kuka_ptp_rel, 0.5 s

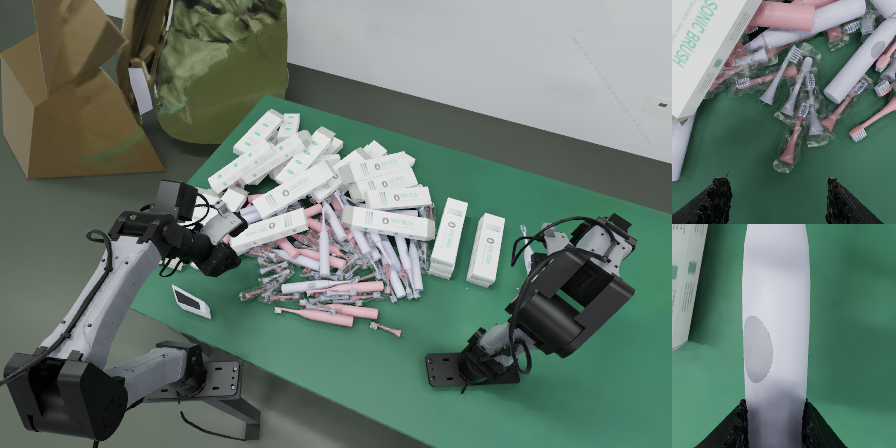R joints -51 82 54 -57 -10 -42, 180 -488 92, 19 3 -98, -15 -99 -6, 24. L joints -9 64 57 -63 19 33, 222 220 178, 27 -38 -89, -73 -68 7, 46. Camera -173 4 884, 56 -2 -83, -4 -100 0

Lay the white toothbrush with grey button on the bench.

R: PTP_REL {A1 0.31, A2 6.38, A3 -8.65, A4 16.16, A5 1.62, A6 6.48}
R: GRIP(0.0)
L: PTP_REL {A1 -10.07, A2 14.24, A3 -9.75, A4 17.76, A5 6.60, A6 17.96}
L: GRIP(31.9)
